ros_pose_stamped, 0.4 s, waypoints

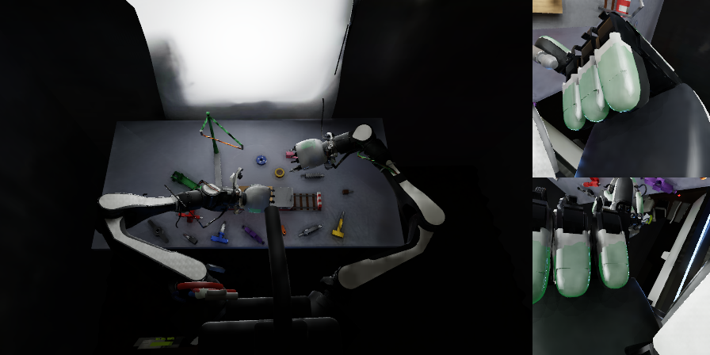R 417 -157 221, -21 -6 -98, 8 -100 4, 92, tips 24 128 69, 29 8 81, 15 70 -3, 30 67 -19, 44 66 -31. L 335 33 100, 36 -3 -93, -3 -100 2, 8, tips 9 -90 83, 7 -56 86, 16 -80 19, 36 -79 13, 54 -79 7. Camera -132 25 1203, 46 -3 -89, -1 -100 2
right_pose: {position: {x: 0.4165, y: -0.1575, z: 0.2207}, orientation: {x: 0.993, y: 0.037, z: -0.105, w: 0.026}}
right_gripper: {position: 0.0923}
right_thumb: {thumb_x: 0.0242, thumb_y: 0.1282, thumb_z: 0.0693}
right_index: {index_x: 0.0291, index_y: 0.0083, index_z: 0.0814}
right_middle: {middle_x: 0.0148, middle_y: 0.0697, middle_z: -0.0032}
right_ring: {ring_x: 0.0299, ring_y: 0.0669, ring_z: -0.0187}
right_little: {little_x: 0.0440, little_y: 0.0662, little_z: -0.0314}
left_pose: {position: {x: 0.3348, y: 0.0325, z: 0.1003}, orientation: {x: 0.983, y: -0.014, z: 0.183, w: 0.012}}
left_gripper: {position: 0.0082}
left_thumb: {thumb_x: 0.0093, thumb_y: -0.0905, thumb_z: 0.0831}
left_index: {index_x: 0.0071, index_y: -0.0556, index_z: 0.0860}
left_middle: {middle_x: 0.0160, middle_y: -0.0795, middle_z: 0.0194}
left_ring: {ring_x: 0.0359, ring_y: -0.0789, ring_z: 0.0132}
left_little: {little_x: 0.0540, little_y: -0.0794, little_z: 0.0072}

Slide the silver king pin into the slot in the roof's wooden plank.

right_pose: {position: {x: 0.4167, y: -0.1577, z: 0.2209}, orientation: {x: 0.993, y: 0.037, z: -0.105, w: 0.026}}
right_gripper: {position: 0.0898}
right_thumb: {thumb_x: 0.0241, thumb_y: 0.1284, thumb_z: 0.0693}
right_index: {index_x: 0.0291, index_y: 0.0081, index_z: 0.0814}
left_pose: {position: {x: 0.3338, y: 0.0320, z: 0.0948}, orientation: {x: 0.983, y: -0.013, z: 0.181, w: 0.009}}
left_gripper: {position: 0.0000}
left_thumb: {thumb_x: 0.0093, thumb_y: -0.0906, thumb_z: 0.0831}
left_index: {index_x: 0.0071, index_y: -0.0555, index_z: 0.0860}
